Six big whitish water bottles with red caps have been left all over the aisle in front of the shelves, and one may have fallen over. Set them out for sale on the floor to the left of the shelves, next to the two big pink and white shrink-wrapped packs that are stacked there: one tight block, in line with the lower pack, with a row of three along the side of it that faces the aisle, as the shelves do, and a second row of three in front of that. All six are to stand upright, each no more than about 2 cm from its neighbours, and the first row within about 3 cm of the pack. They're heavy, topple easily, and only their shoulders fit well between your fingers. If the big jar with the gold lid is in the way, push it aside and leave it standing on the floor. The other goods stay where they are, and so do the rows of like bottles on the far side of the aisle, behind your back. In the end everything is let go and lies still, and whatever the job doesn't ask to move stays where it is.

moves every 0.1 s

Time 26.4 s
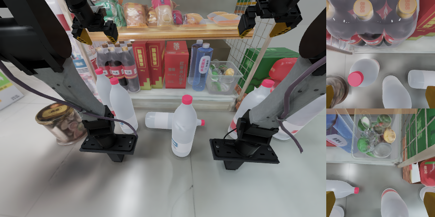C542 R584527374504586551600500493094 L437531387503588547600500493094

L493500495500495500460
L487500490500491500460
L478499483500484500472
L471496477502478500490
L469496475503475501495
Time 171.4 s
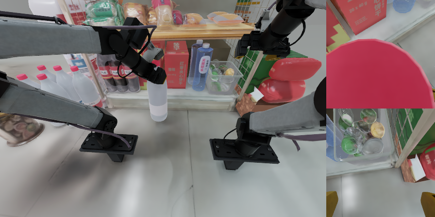C542 R585544368516577561596500473088 L490564372545573552576500435076

L469505504500489501490
L459509505499485501490
L455514505498483502490
L459520502497484503490
L459525501495484504490
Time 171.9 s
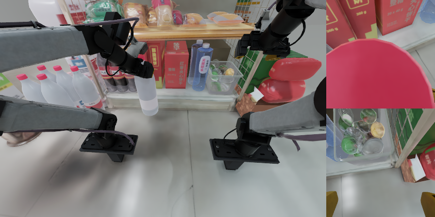C542 R585544368516577561596500473088 L475559376535568564588500452076

L458527501494483504490
L463526501493485503490
L462523501494484502490
L460522501495483502490
L467522500495485502490
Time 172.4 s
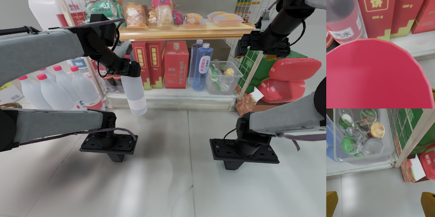C542 R585544368516577561596500473088 L459560379518569570597500475076

L465523499494485502490
L462524498493483501490
L467524497493485501490
L466524495493484501490
L462524494494483500490
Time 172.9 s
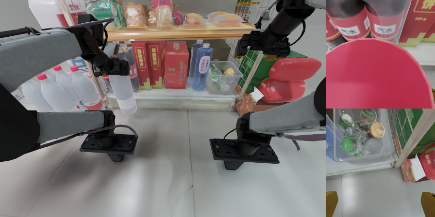C542 R585544368516577561596500473088 L444560380502569572600501497076

L468523494494485499490
L467523491493484500490
L465523490493483499490
L470523490494486499490
L468523487494484499490
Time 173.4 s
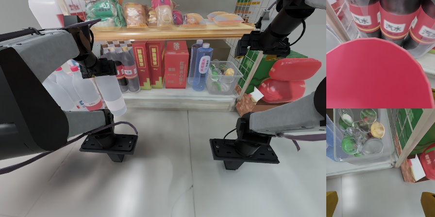C542 R585544368516577561596500473088 L429560378485569571598501521076

L466523484494483498490
L471523485494485498490
L470523482494484498490
L469523479494483497490
L475523481494486497490
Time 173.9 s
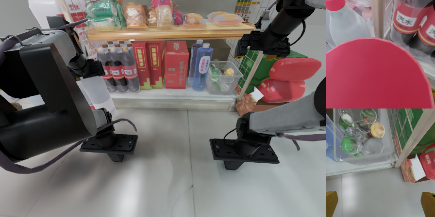C542 R585544368516577561596500473088 L415560373468569565590500543076

L474524480494485497490
L471523479494483496490
L475523481495485496490
L471523485495485496490
L466522489495485496490
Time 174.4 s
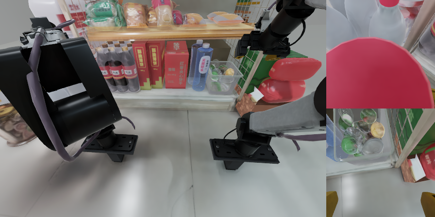C542 R585544368516577561596500473088 L403560366455569557579501562076

L468522493495487495490
L467520501495489495490
L466515509496492496490
L474510510497495497490
L478506511499497499490
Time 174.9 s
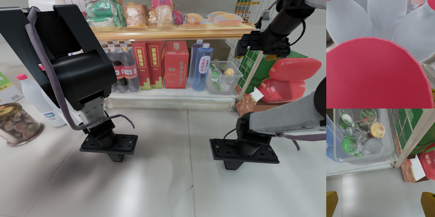C542 R585544368516577561596500473088 L391566367451573547570501571076

L481507512
L485517510
L492526506
L499526501498499497490
L503536497497499496490
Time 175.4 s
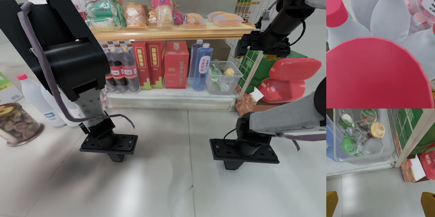C542 R585544368516577561596500473088 L384565372447568551570501572076

L506544494495499494490
L507548493494499493490
L507541493494499493490
L506536494495499494490
L505532495496499495490
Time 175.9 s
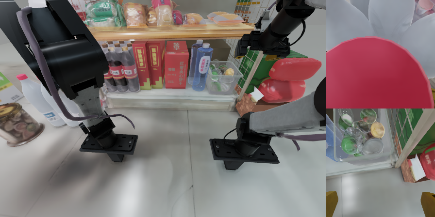C542 R585544368516577561596500473088 L385572371448570550570501572076

L505530496497499496490
L506530495496499495490
L507529494495499494490
L507528493495499494490
L507527493495499494490
